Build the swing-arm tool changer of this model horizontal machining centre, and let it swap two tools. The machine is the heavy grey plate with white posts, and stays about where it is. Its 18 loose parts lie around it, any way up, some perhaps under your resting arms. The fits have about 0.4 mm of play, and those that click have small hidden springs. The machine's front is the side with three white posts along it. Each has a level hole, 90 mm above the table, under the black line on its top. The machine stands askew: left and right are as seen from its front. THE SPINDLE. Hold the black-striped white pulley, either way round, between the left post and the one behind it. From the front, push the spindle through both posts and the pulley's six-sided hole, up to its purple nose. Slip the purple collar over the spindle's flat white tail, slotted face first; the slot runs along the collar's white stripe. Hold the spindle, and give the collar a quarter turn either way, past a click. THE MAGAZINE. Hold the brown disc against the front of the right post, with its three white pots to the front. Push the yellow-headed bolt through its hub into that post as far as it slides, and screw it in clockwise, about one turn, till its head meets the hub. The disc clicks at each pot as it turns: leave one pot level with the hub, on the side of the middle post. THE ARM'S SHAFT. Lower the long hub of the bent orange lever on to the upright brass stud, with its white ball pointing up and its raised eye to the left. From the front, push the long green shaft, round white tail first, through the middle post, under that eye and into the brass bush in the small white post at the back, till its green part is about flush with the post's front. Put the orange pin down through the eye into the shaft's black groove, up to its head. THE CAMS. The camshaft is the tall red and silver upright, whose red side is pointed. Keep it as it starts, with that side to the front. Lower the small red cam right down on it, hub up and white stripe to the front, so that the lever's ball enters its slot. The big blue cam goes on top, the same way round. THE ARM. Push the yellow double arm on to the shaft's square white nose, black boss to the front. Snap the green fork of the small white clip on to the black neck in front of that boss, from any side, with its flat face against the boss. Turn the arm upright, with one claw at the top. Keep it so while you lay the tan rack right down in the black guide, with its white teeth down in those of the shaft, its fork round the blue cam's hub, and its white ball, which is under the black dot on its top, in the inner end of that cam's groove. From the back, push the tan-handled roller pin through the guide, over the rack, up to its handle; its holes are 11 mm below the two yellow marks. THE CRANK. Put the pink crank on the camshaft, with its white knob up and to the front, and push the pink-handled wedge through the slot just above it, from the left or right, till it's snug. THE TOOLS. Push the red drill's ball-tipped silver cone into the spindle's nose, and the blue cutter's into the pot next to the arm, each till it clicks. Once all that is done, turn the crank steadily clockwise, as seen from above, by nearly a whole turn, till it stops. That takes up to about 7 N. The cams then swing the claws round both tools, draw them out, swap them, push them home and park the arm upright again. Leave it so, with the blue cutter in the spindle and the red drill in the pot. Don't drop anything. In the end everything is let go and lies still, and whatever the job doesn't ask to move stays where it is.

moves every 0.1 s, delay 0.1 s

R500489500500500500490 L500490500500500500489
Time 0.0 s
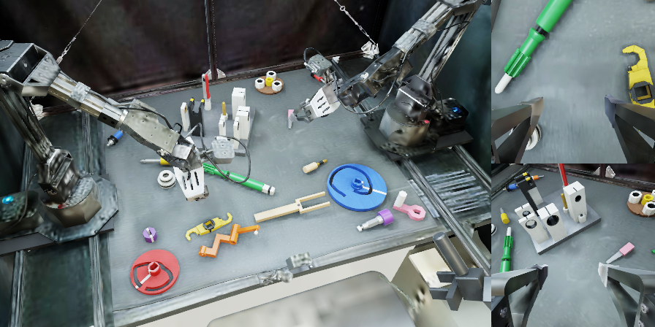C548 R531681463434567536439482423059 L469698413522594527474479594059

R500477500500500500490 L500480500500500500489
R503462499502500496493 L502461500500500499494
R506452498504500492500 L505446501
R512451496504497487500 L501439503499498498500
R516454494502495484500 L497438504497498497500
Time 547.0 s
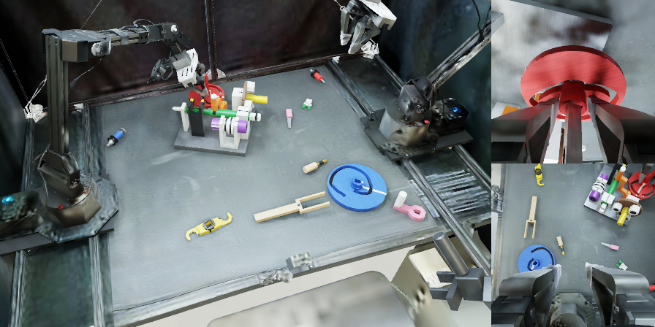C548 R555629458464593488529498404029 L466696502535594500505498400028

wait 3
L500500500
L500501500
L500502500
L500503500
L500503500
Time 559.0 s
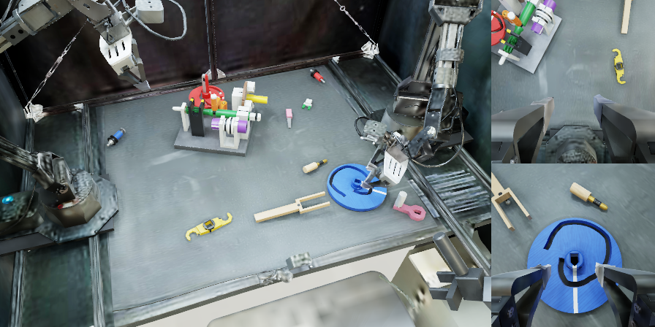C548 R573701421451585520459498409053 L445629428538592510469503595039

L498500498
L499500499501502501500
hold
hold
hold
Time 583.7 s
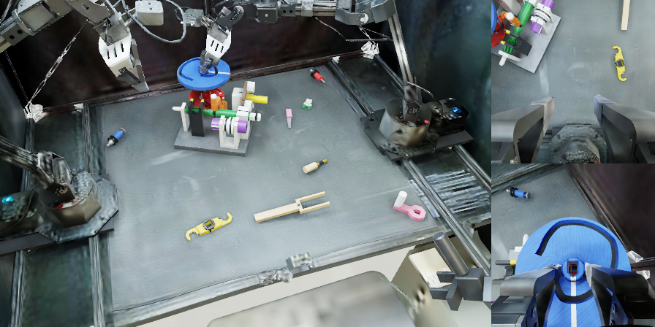C548 R466672502448585508482498402028 L444629427537592510471501596039

hold
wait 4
R500504500499499500504
R500507500
R500509500
R500500500500500500500
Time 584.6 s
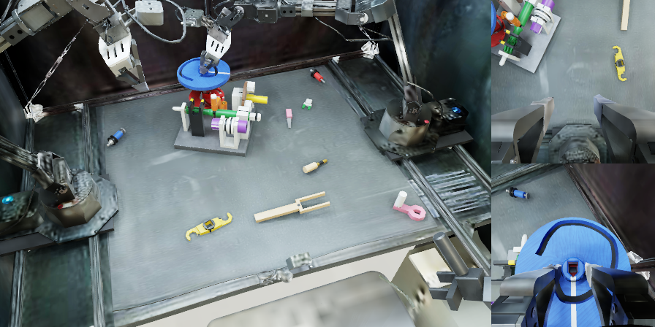C548 R466673503448585507482498402028 L444629427537592510471501596039

R500500500
hold
hold
R500502499
R500504499
R500500500
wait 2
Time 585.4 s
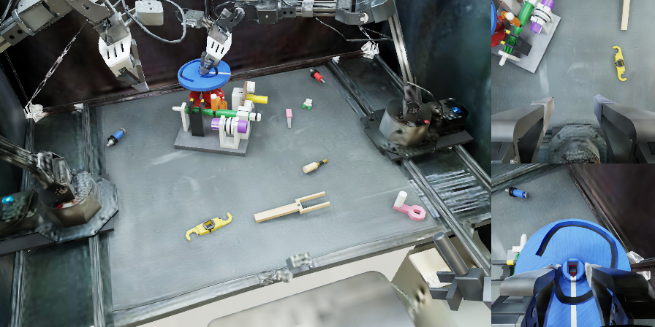C548 R466674503448585508482498402028 L444629427537592510471501596039

hold
R501498500
R501497500500500499500
R501497500
R500497500
R500497500
R500497500
R500497500
R500497500
R499497500
R499497500
R499497500
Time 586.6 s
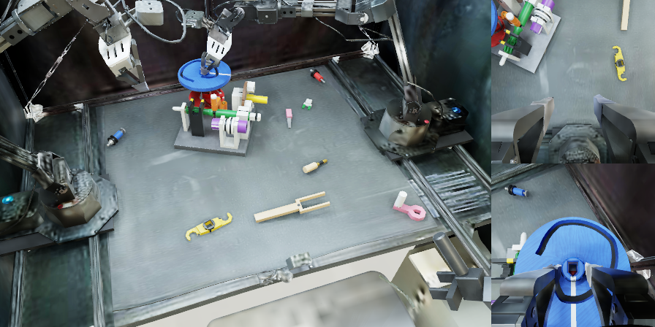C548 R466674503449586507482498402028 L444629427537592510471501596039

R499497500
R499497500
R499497500
R499497500
R499497500
R499497500
R499497500
R499497500
R499497500
R499497500
R499497500
R499497500
R499497500
R499498500
R499500500
R500501500
R500502500
R499503500
R500504500
R500504500
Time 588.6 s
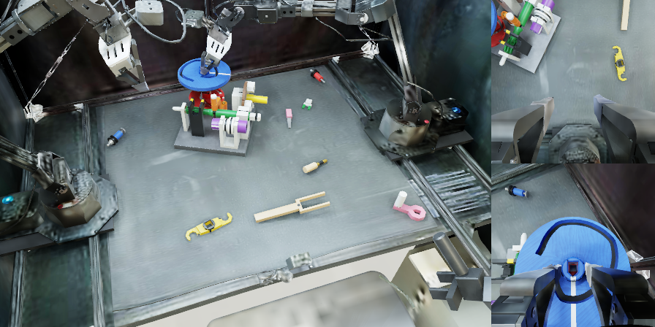C548 R466673503448585508482498402028 L444629427537592510471501596039

R500505500
R500505500
R500505500
R500505500
R500505500
R500500500
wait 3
R501501500
R502502499
R502502499
R502502500
R502502499
R502501499
R501501499
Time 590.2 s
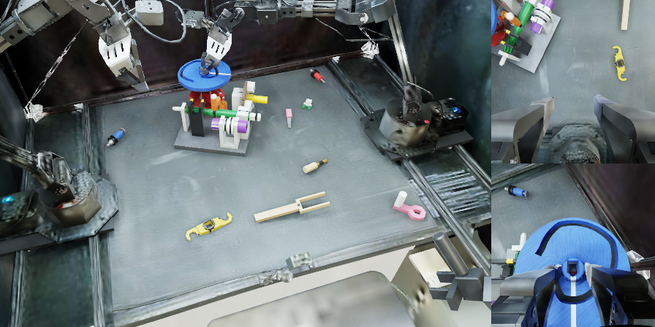C548 R466674503448585508482498402028 L444629427537592510471501596039

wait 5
R501501500
hold
R501502500
R501502500
R501501500
hold
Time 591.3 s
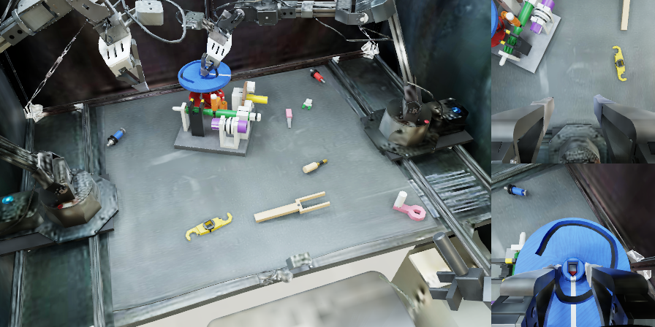C548 R466675503448585508482498402028 L444629427537592510471501596039

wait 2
R500501500
R500503501
R500504501
R500505501
R500505501
R500504501
R500503501
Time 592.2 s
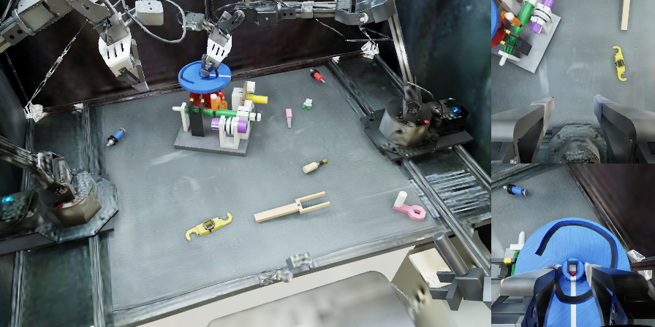C548 R466675503448585508482498402028 L444629427537592510471501596039

R500503501
R500502500
R500502501
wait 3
R500501500
R500502500
R500503500
R500504500
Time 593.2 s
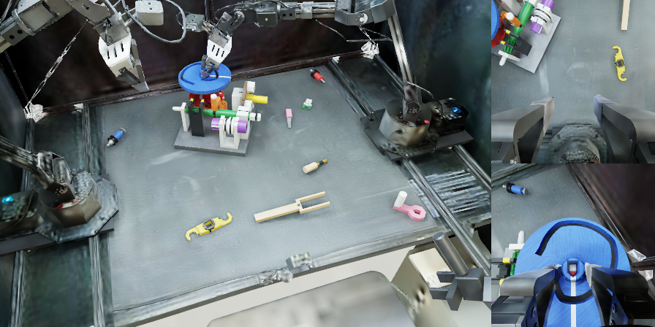C548 R466676503448585508482498402028 L444629427537592510471501596039

R500502500
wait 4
R500502500
R501503501
R500500500
hold
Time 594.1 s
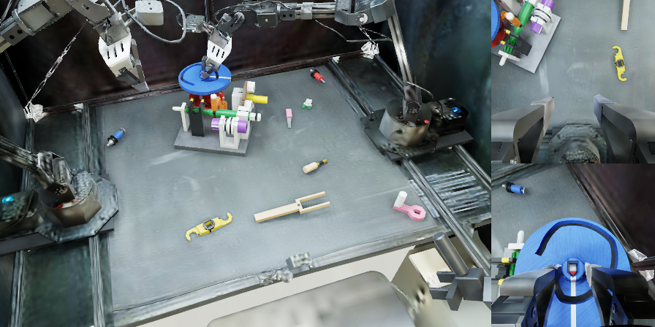C548 R466677503448585508482498402028 L444629427537592510471501596039

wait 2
R500502500500499500500
R501503500500497499500
R501504500499496499500
R502505500499496499500
R501505500499497499500
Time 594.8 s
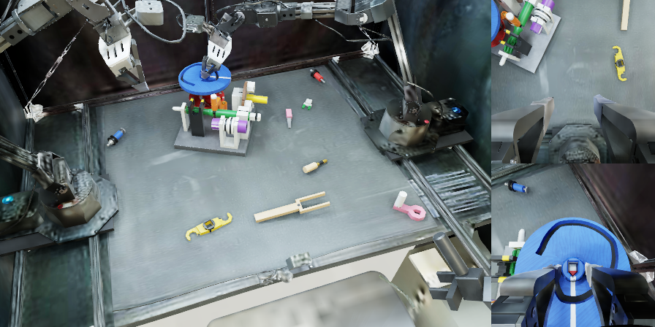C548 R466677503448585506486498401028 L444629427537592510471501596039

R501505499
R501505500
R501505500
R501505500
R501505499
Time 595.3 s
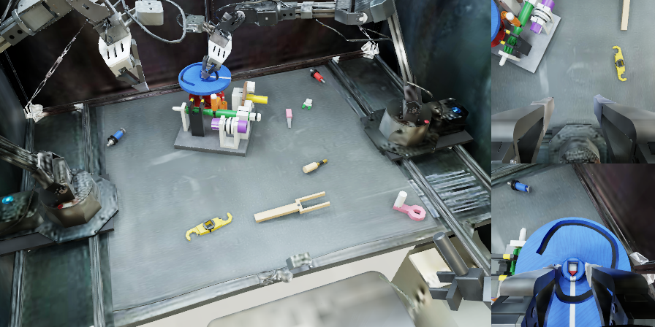C548 R466677503448585504487498401028 L444629427537592510471501596039

R500500500500500500500
hold
hold
hold
R501502500
R502503500
R502502500
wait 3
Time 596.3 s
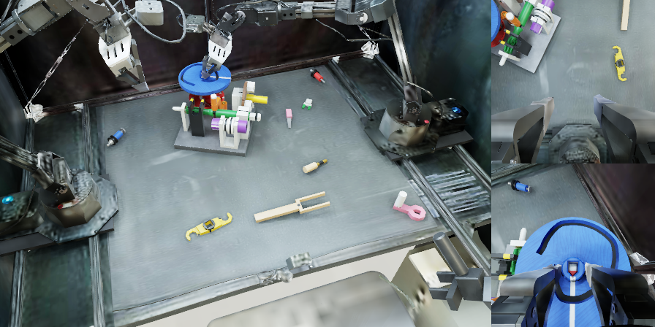C548 R466677503447585505488498401028 L444629427537592510471501596039

R501501501500502499500
R501502501501503499500
R502503500501504499500
R502503500501505499500
R502500500501504500500
R500500500500500500500
R500500500500500500500
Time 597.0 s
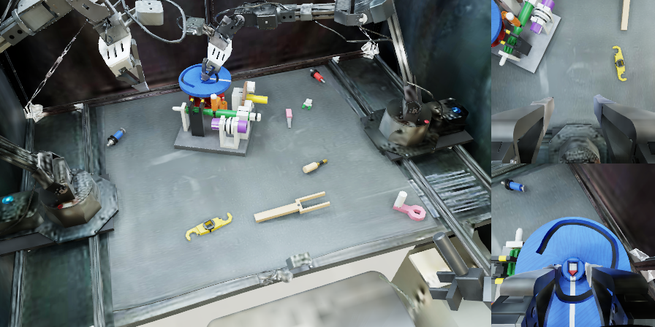C548 R466679503449585507483499401028 L444629427537592510471501596039

hold
R500497501
R501499501
R500501501
R500503502500502501500
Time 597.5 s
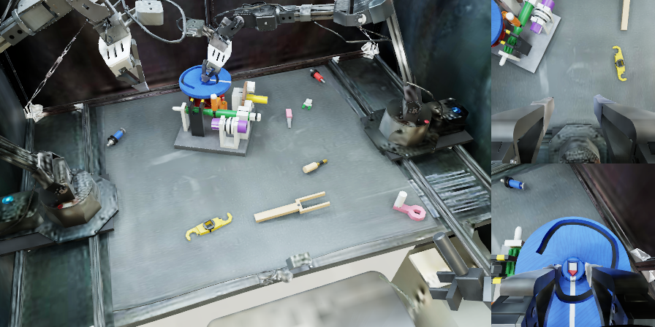C548 R466680503449586507484498401028 L444629427537592510471501596039

R500503502
hold
R500498501
R500496501
R500495502
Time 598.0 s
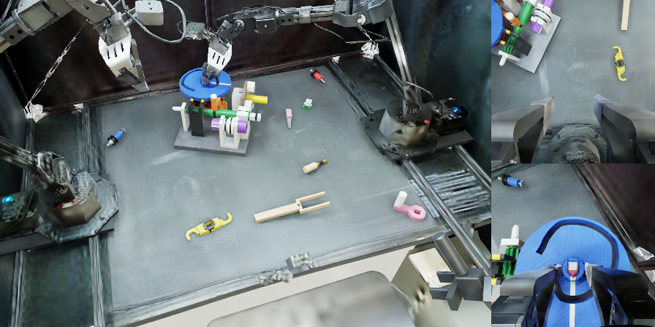C548 R466682503449586507483498401028 L444629427537592510471501596039

R500495501
R500495501
R500495501
R500495501
R500495501
R500496501
R500496501
R500496501
R500496501
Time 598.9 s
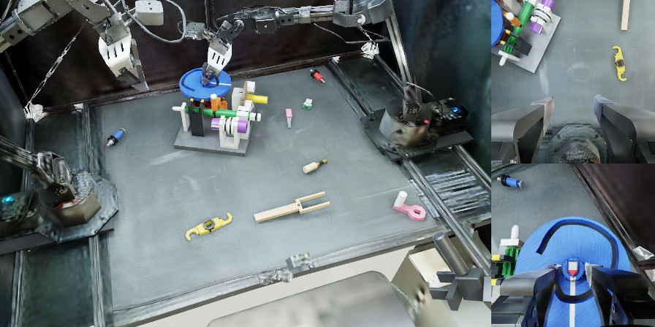C548 R466682503449586508482498402028 L444629427537592510471501596039

R500496501
R500496501
R500496501
R500496501
R500497501
R500496501
R500496501
R500496500
R500496500
R500496500
R500496500
R500496500
R500500500
R500502500
R499503500
R499505500
R500506500
R500505501
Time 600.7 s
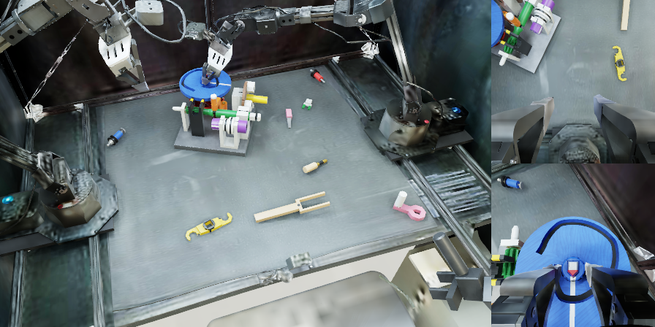C548 R466682503448585508482498402028 L444629427537592510471501596039

R500505500
R500506500
R499505500
R499505500
R500505500
R500505500
R499504500
R499504500
R500505500
R500505500
R499504500
R499504500
R500505500
R500505500
R499504500
R499504500
R500505500
R500505500
R499504500
R499504500
R500505500
R500505500
R499504500
R500503500
R501503500500501499500
R501502499
R502502500501500498500
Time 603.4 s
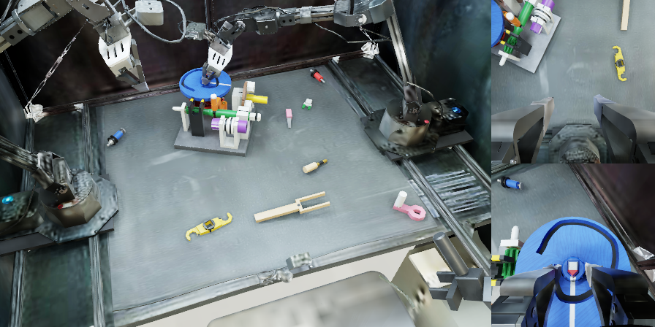C548 R466682503448585508481498402028 L444629427537592510471501596039

R502502500
R500500500500500500500
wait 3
R500502499
R500505499500499499500
R500507500
R500509499
R500509499
